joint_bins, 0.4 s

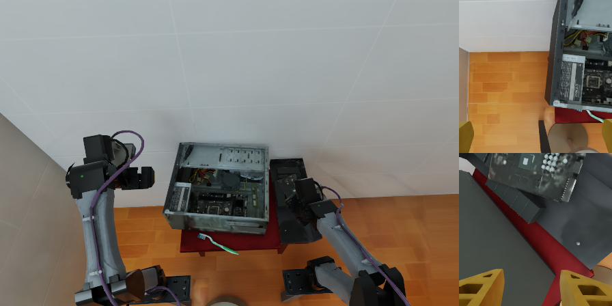R joints 11 61 36 -39 4 66, 241 -235 204, 44 1 -90, -75 -55 -37, 36. L joints 12 76 98 -83 7 11, 274 308 428, 48 -2 -88, -1 -100 2, 93. Camera -118 16 1108, 57 -1 -82, -5 -100 -2

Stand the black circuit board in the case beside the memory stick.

92 131 89 186 100 124 99 128 128 128 128 128 128 255
